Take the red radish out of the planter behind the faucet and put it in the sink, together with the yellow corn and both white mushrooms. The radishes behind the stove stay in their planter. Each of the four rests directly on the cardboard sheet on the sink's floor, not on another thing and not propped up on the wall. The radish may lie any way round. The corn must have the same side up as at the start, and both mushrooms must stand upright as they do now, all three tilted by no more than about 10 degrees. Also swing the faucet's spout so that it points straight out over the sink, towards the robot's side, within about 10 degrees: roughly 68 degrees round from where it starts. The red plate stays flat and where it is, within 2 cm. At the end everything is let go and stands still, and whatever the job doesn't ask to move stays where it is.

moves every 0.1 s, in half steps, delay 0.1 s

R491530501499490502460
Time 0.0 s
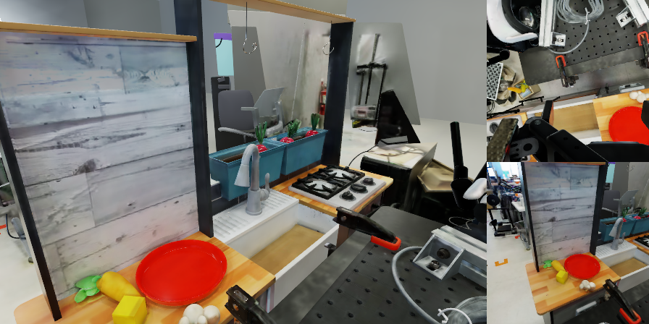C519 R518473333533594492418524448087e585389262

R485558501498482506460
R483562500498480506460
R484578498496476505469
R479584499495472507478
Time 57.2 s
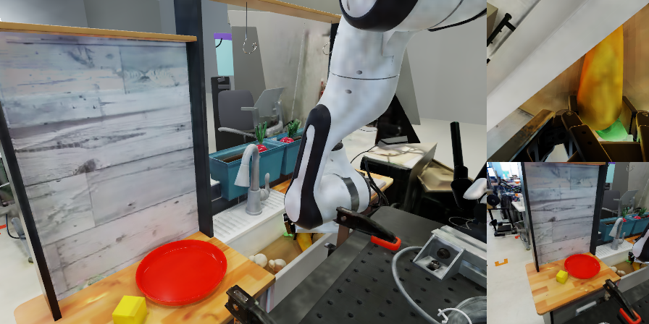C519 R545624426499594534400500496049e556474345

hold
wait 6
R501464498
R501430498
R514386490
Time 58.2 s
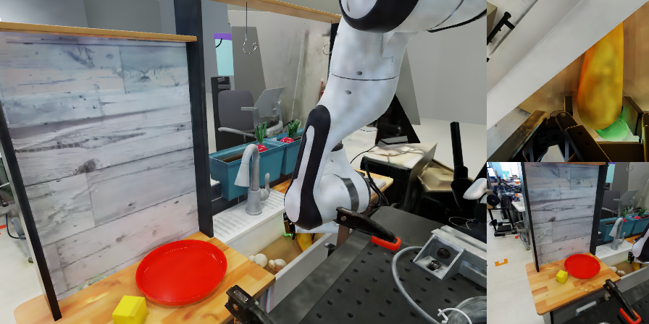C519 R545623427499594535400500496053e556473345

R528352476
R534330465494496498521
R530366458494494498521
R526364452494490500518
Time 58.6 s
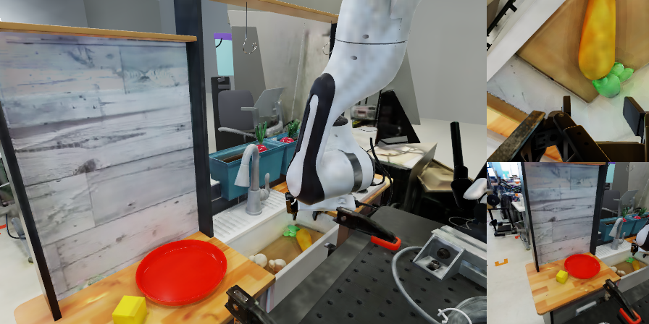C519 R547603430498593538400500496065e558457344

R509362452496480501509
R496348458497470501500
R486332467499464502500
R481324470501462503500
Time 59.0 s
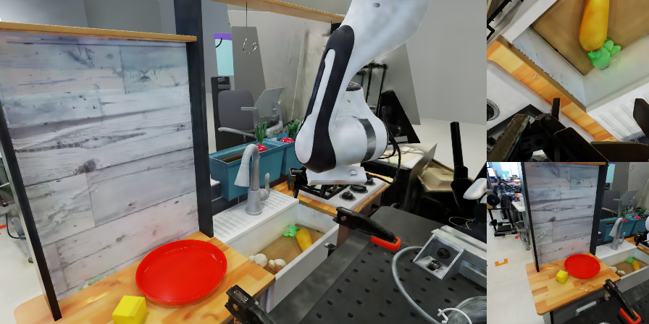C519 R546585429493592539401499484074e565440341

R477326477502458501500
R473332482500456500500
R461352501501452498500
R452368521503448499500
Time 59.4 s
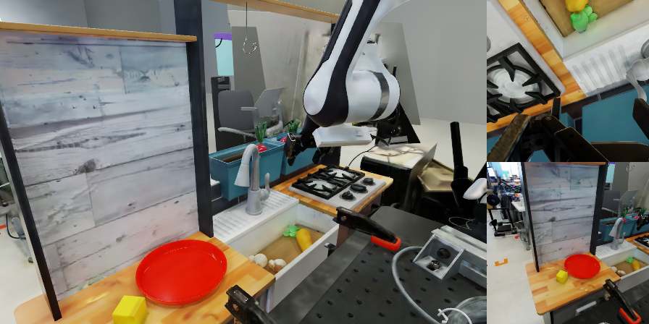C519 R539561432481589541407497464074e576426336

R452410538503452497500
R451446553503458497500
R454476562503464497500
R463498550501474498500
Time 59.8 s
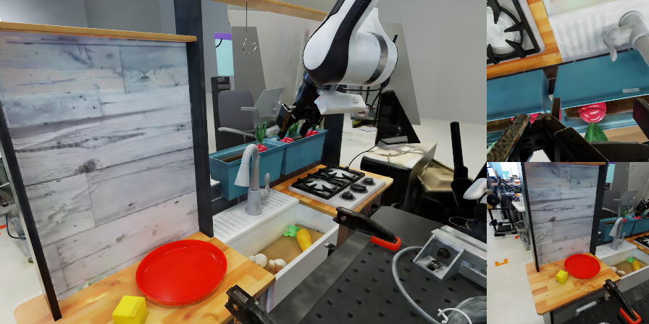C519 R532547438473588539416498446074e586422334

R465514551501478498500
R470522549499482497500
R472522547499482497500
R477520545499486497500
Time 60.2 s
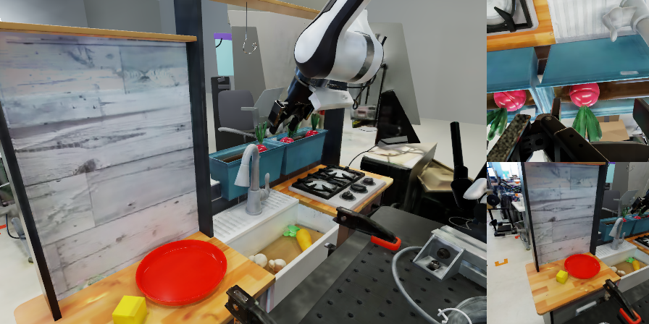C519 R526547444468587538423499437074e588427337

R483518541499488497500
R488518532499490496500
R491518526499492496500
R493516521498492495500
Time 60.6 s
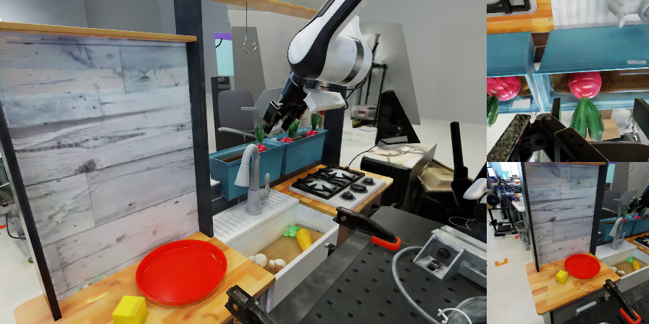C519 R522548450465586537427499432074e589433341

R494516517498494495500
R495516515498494495500
R497514514498494495500
R498514510496496494500
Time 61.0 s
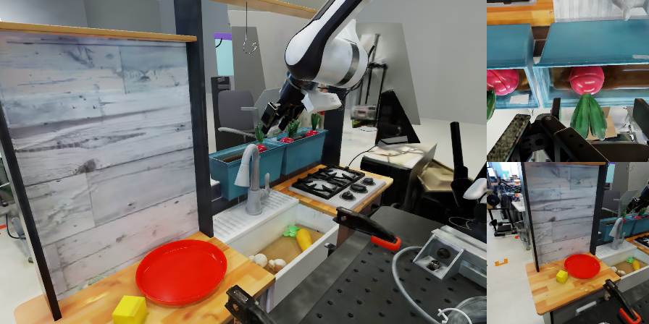C519 R521548453464585537428500430074e589436342

R500514506496496494500
R502512505496498494500
R504512501496498494500
R504512499496498494500
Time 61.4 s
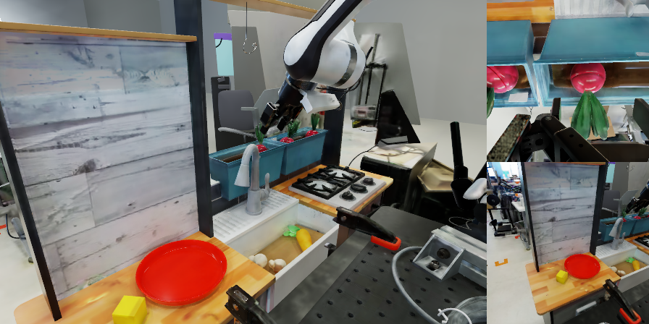C519 R520549454463585537429499430074e589437343

R504512499496498494500
R504512499496498494500
R503508499
R502506501
